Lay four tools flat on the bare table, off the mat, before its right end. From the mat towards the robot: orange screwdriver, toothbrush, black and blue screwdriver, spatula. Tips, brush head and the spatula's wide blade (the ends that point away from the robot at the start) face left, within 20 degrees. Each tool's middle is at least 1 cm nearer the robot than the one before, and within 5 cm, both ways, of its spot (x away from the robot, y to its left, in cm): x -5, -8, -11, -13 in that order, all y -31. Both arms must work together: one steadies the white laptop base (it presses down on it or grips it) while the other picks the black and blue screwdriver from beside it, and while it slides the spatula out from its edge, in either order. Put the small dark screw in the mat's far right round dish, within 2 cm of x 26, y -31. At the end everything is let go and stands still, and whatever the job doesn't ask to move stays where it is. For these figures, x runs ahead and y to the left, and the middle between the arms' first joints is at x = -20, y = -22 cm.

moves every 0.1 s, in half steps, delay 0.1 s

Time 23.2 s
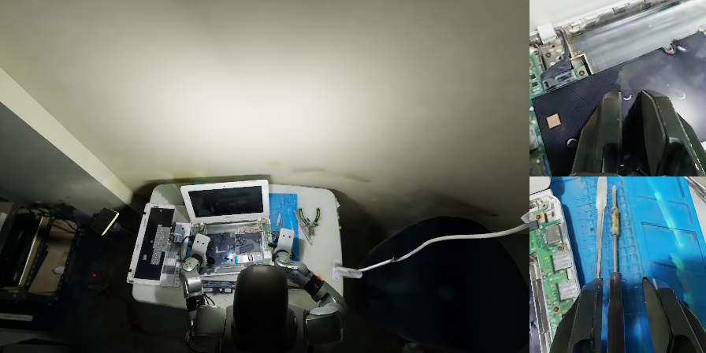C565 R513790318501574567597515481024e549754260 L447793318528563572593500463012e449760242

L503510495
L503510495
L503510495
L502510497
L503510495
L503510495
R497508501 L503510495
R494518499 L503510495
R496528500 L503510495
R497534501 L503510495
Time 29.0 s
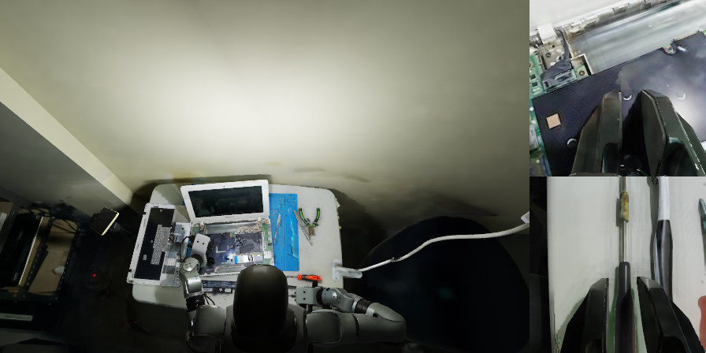C565 R525791268434575510513499599016e580724246 L447793318528563572593500463012e449760242

R483448564492576498500 L503510495
R478474592490584497500 L503510495
R479494602487586495500 L503510495
R483508606486584492500 L503510495
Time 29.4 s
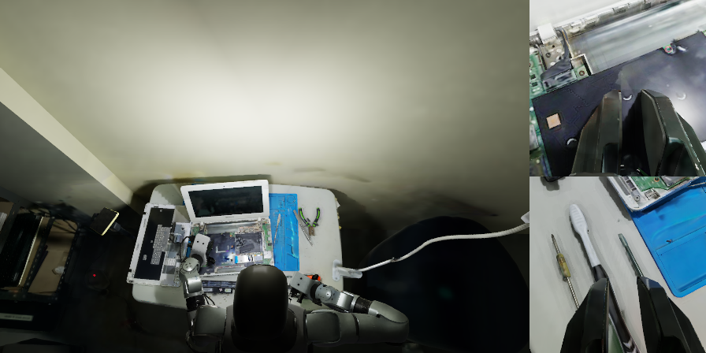C565 R518783285444573540558500582016e577726249 L447793318528563572593500463012e449760242

R489514601483584490500 L503510495
R495518602483584490500 L503510495
R499520604483584490500 L503510495
R498518608483586490500 L503510495
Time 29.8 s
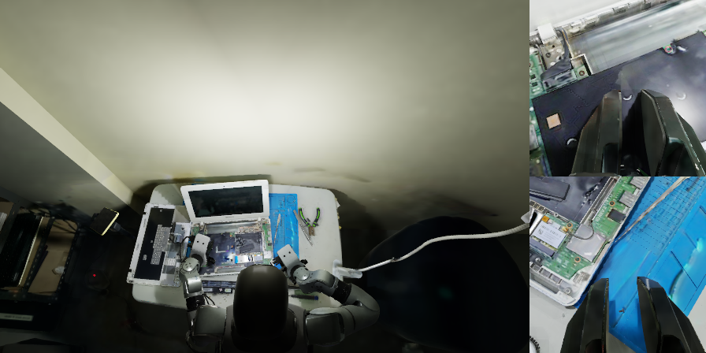C565 R512782305469575558590503544016e564743260 L447793318528563572593500463012e449760242

R497518610485586491500 L503510495
R499524604486588492500 L503510495
R505532598486588492500 L503510495
R512544563491564492500 L503510495
